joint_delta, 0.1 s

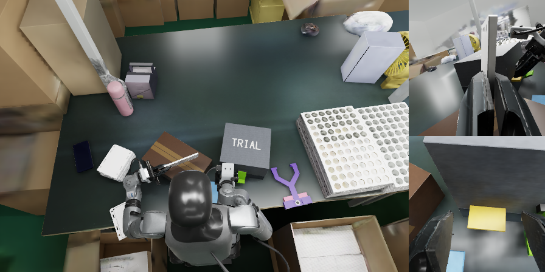R joints -4 -24 21 -48 69 49 -76, 239 -120 86, 76 -9 -64, -12 -99 0, 62. L joints -12 40 -3 16 -49 -34 -80, 247 122 171, 25 -93 26, -90 -32 -29, 6. Camera -131 -30 1120, 47 0 -88, -5 -100 -2

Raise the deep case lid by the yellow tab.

R500500500500500500500501 L517502510498495479487494
